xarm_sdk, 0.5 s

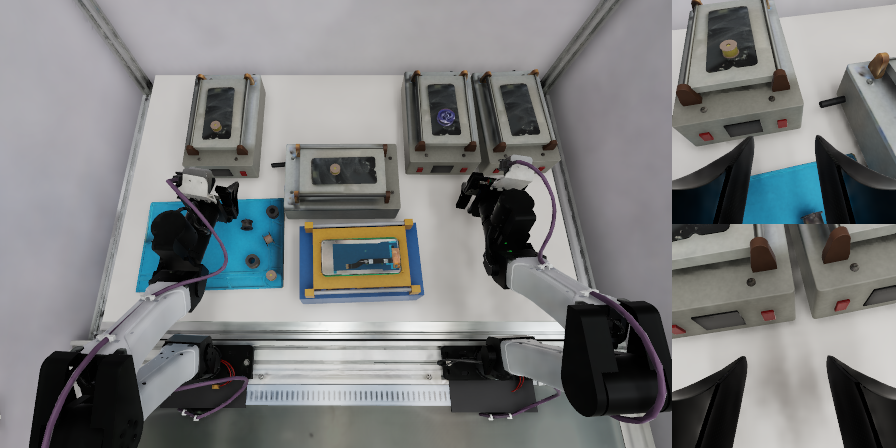R 383 -308 89, 93 -11 -35, -14 -99 -5, 64. L 363 270 146, 98 -17 -13, -17 -98 -1, 47. Camera 20 24 844, 34 0 -94, 0 -100 0
right.set_servo_cartesian([383.3, -308.5, 88.6, -172.5, -69.3, -14.8])
right.set_gripper_position(649)
left.set_servo_cartesian([363.3, 270.0, 145.8, -176.6, -82.6, -13.4])
left.set_gripper_position(471)

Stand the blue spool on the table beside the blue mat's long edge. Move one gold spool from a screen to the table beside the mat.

right.set_servo_cartesian([429.6, -284.1, 144.4, -178.0, -58.2, -4.1])
right.set_gripper_position(653)
left.set_servo_cartesian([413.2, 287.9, 161.7, -179.0, -67.4, -6.8])
left.set_gripper_position(479)
